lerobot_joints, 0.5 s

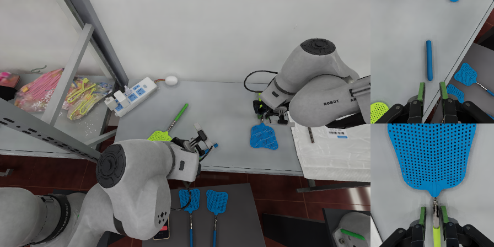R joints 10 21 20 -138 -17 155 -131, 412 -213 15, -2 -1 -100, 5 100 -1, 27. L joints 11 -72 -99 -156 -116 131 57, 209 66 82, 29 -41 -87, -82 -58 0, 27. Camera 66 71 654, 42 6 -91, 7 -100 -3
{"right_j1.pos": 9.9, "right_j2.pos": 20.7, "right_j3.pos": 20.2, "right_j4.pos": -137.6, "right_j5.pos": -16.6, "right_j6.pos": 154.7, "right_j7.pos": -131.0, "right_grip.pos": 30, "left_j1.pos": 11.5, "left_j2.pos": -71.5, "left_j3.pos": -98.9, "left_j4.pos": -156.2, "left_j5.pos": -116.1, "left_j6.pos": 131.2, "left_j7.pos": 56.7, "left_grip.pos": 30}

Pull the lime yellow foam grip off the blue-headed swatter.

{"right_j1.pos": 11.4, "right_j2.pos": 21.1, "right_j3.pos": 18.7, "right_j4.pos": -137.9, "right_j5.pos": -17.0, "right_j6.pos": 157.2, "right_j7.pos": -130.6, "right_grip.pos": 30, "left_j1.pos": 11.5, "left_j2.pos": -71.5, "left_j3.pos": -98.9, "left_j4.pos": -156.2, "left_j5.pos": -116.1, "left_j6.pos": 131.2, "left_j7.pos": 56.7, "left_grip.pos": 30}
